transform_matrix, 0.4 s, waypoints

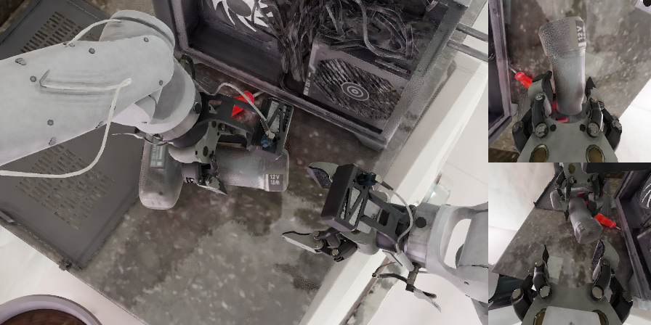R 413 19 98, 18 92 -36, 98 -19 0, 87. L 455 123 75, -3 -39 -92, -100 6 1, 57. Camera 184 48 861, 33 6 -94, 18 -98 0
right matrix: 0.071 0.982 0.176 0.413 0.349 -0.189 0.918 0.019 0.935 -0.004 -0.356 0.098; gripper: 0.087
left matrix: -0.051 -0.998 -0.030 0.455 -0.917 0.058 -0.394 0.123 0.396 0.008 -0.918 0.075; gripper: 0.057

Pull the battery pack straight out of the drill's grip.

right matrix: 0.051 0.991 0.124 0.433 0.356 -0.134 0.925 0.156 0.933 -0.003 -0.359 0.081
left matrix: -0.302 -0.945 -0.129 0.458 -0.874 0.328 -0.359 0.260 0.381 0.004 -0.924 0.069; gripper: 0.016
